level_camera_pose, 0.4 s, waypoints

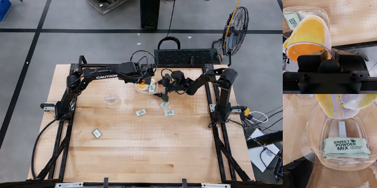R 99 996 489, -85 50 15, 17 -1 99, 76. L -30 888 507, 4 87 48, -99 -4 17, 7. Camera 1020, 0 91 41, 100 0 0
R525749372415550515517499599076 L493722377504587548401496517007

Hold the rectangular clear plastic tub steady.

R525749372415551514517500599062 L493728377505587548402496517000
